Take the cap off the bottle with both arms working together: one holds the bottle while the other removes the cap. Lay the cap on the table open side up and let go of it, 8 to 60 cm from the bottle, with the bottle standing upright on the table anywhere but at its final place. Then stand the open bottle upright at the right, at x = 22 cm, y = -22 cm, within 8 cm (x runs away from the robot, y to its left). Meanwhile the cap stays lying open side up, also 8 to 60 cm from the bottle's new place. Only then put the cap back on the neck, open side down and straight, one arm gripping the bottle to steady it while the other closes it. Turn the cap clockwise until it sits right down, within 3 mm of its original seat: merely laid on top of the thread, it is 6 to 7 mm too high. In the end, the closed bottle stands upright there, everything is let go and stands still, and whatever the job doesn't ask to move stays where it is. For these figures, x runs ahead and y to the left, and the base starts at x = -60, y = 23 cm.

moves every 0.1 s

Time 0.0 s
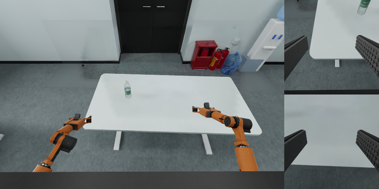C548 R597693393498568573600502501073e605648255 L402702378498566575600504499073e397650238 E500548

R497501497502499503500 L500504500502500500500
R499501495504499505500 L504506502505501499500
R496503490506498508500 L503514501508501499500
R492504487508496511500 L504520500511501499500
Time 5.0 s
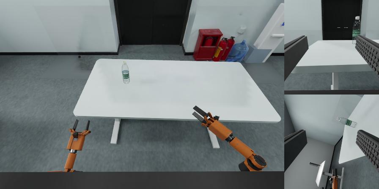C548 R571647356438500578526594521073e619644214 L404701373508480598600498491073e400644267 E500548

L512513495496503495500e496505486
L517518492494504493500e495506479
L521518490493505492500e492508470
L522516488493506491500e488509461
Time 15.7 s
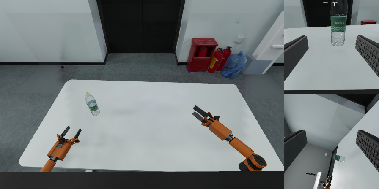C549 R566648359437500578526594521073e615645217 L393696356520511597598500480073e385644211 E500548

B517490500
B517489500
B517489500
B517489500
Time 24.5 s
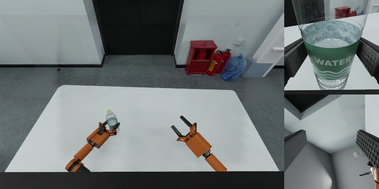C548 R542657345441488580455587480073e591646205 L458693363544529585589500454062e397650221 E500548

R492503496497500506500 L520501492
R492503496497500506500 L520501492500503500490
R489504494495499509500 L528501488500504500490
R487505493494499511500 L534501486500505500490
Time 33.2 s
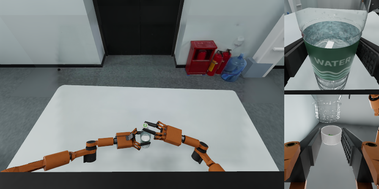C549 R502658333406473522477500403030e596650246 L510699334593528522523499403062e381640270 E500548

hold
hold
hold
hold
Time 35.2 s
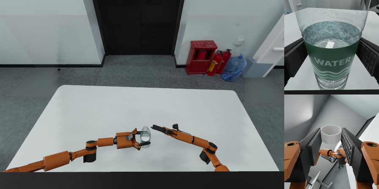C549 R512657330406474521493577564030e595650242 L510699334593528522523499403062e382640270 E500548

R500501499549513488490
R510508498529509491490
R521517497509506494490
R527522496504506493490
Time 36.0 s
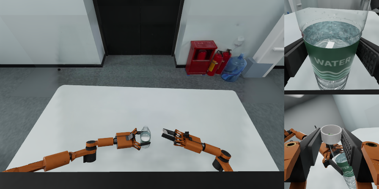C549 R527668327405485529521542588030e603650233 L510699334593528522523499403062e382640270 E500548

R525519496503504493490
R529522496504505492490
R518515496502503495490
R518514497502503495490
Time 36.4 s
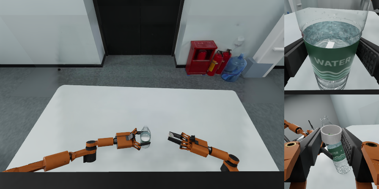C549 R536676326406492534529536589030e607649229 L510699334593528522523499403062e382640270 E500548

R524519496503504493490
R528522495503505493490
R518515497502503496490
R518515497502503495490
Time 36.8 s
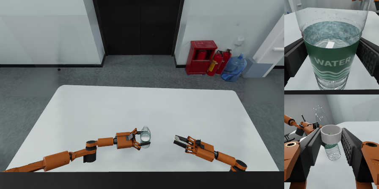C549 R546683325408499539537530588030e611648225 L510699334593528522523499403062e382640270 E500548

R525519496503504493490
R529522495503504492490
R518514497502503495490
R518514497501503495490
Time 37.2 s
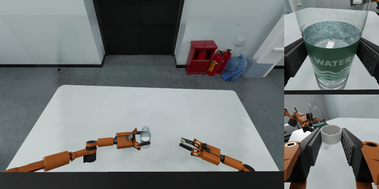C549 R555690323410506544544522587030e614647222 L510699334593528522523499403062e382640270 E500548

R525519496502503493490
R529522495503504492490
R518514497502502495490
R518515497501502495490
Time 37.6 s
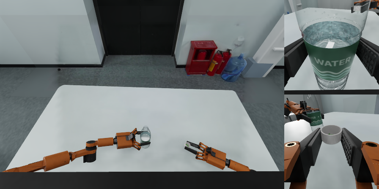C549 R564697322413512548549515586030e617646220 L510699334593528522523499403062e382640270 E500548

R525519497502503493490
R529521496502504492490
R518514497501502495490
R518514497501502495490
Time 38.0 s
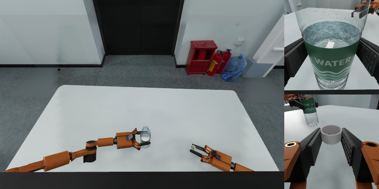C549 R573705320417519552554508584030e620645219 L510699334593528522523499403062e382640270 E500548

R522518497502502493490
R522518497501502494490
R517514497501502495490
R511513498501501497490
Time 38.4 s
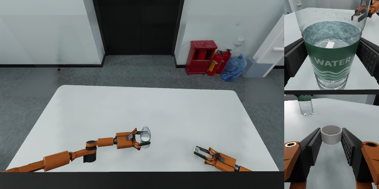C549 R581711319420525554557502582030e622645219 L510699334593528522523499403062e382640270 E500548

R506513499500501498490
R504511500
R503509500
R502507500
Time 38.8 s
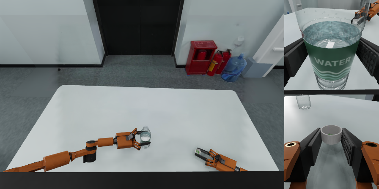C549 R584716319421527555558501582030e622645221 L510699334593528522523499403062e382640270 E500548

R501505500
R500505500
R500505500
R500505501
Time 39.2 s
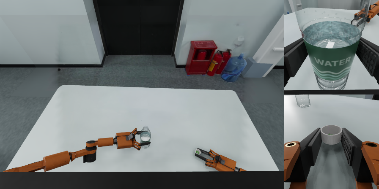C549 R584718319421527555558501582030e622645223 L510699334593528522523499403062e382640270 E500548

R500505500
R500504500
hold
hold
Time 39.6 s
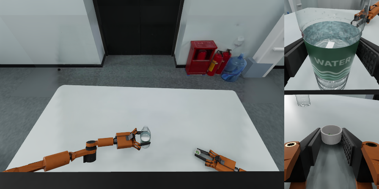C549 R584719319421526555557500582030e621645225 L510699334593528522523499403062e382640270 E500548

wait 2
R500502500
R500504500
R500500500
R500500500
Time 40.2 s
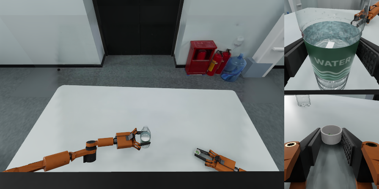C549 R584719319421526555557500582030e621645225 L510699334593528522523499403062e382640270 E500548

R501501499
hold
R500500500500500500523 L500500500500500500514
R500500500500500500523 L500500500500500500511
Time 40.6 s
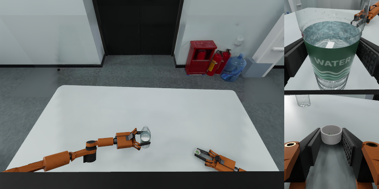C549 R584719319421526555557500582038e621645225 L510699334593528522523499403064e382640270 E500548

R500501500500500500522 L500501500500500500511
R500501500500500500507 L500500500501500500506
L500500500
hold
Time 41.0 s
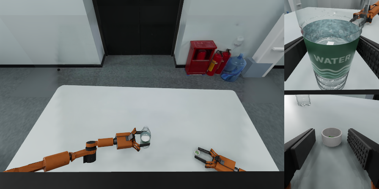C549 R584719319421526555557500582051e621645225 L510700334593528522523499403070e382641269 E500548

hold
R503497498
R505494497
R506495496
R504498498
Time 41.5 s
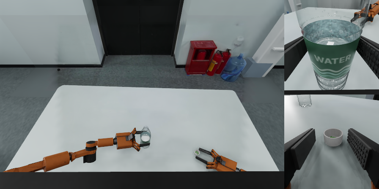C549 R585718317421526555557501582051e622645223 L510700334593528522523499403070e382641269 E500548

R503498498
R503497498 Le504505492
R503497497 Le505506491
R503497498
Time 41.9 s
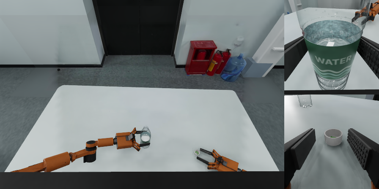C549 R586717316421527555557501582051e623644222 L510700334593528523524500403070e383642268 E500548

R503498498
R503498498
R501499499
hold
